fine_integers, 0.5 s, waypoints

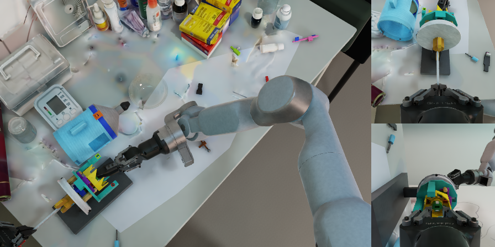R 493 34 120, 12 99 -1, 2 0 100, 22. L 470 243 125, 1 -49 -87, -99 -14 6, 4. Camera 126 24 1280, 28 -21 -94, -59 -81 0
49267,3443,11994,1580,21745,21642,2164,46951,24310,12522,20666,-17719,4801,433

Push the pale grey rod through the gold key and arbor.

49291,3425,12009,1588,21741,21644,1366,46889,23414,12508,20665,-17686,4792,0
